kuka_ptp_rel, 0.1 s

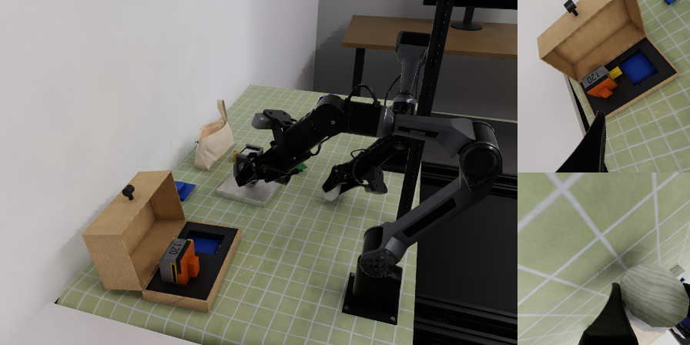R joints 90 100 -40 -65 44 -2, 142 -21 46, 64 13 -76, 43 75 49, 58. L joints 0 55 -52 0 48 32, 259 307 253, 71 -2 -70, -36 -87 -34, 81. Camera 0 1059 745, 27 -81 -52, -95 -32 0

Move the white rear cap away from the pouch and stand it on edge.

R: PTP_REL {A1 0.13, A2 -0.11, A3 0.05, A4 0.17, A5 -0.08, A6 -0.23}
R: GRIP(16.9)
L: GRIP(81.1)
